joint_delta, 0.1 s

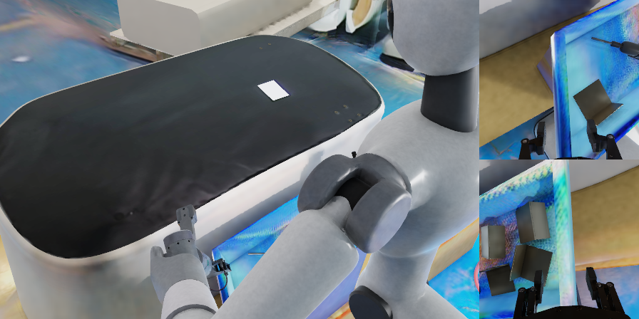R joints -43 54 21 -91 73 39 13, 300 -460 751, 51 25 -82, -17 -91 -38, 50. L joints -3 61 36 -102 -65 43 -8, 337 225 754, 27 -46 -85, -43 -84 33, 49. Camera -255 632 1640, 62 -51 -59, -63 -78 1

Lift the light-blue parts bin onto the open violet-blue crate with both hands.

done
